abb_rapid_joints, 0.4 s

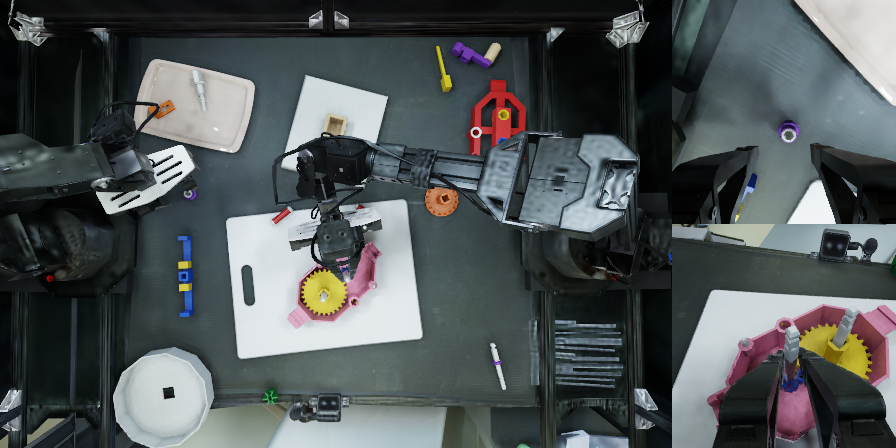R joints -17 41 -11 53 99 -130, -55 -31 89, -88 -22 -43, -23 97 -1, 10. L joints 26 -16 53 1 51 -95, 90 275 59, 0 0 -100, 49 -87 0, 45. Camera 15 -8 701, 3 -1 -100, 0 -100 1
T_ROB_R: MoveAbsJ [-16.5,41.3,-11.5,53.3,98.8,-129.7], vmax, fine, tool0;
T_ROB_R: g_MoveTo 10.0;
T_ROB_L: MoveAbsJ [26.5,-16.0,52.8,1.0,51.4,-94.7], vmax, fine, tool0;
T_ROB_L: g_MoveTo 45.3;

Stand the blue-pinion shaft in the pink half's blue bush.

T_ROB_R: MoveAbsJ [-17.0,42.6,-10.8,54.0,97.9,-131.3], vmax, fine, tool0;
T_ROB_R: g_MoveTo 0.0;
T_ROB_L: g_MoveTo 46.0;
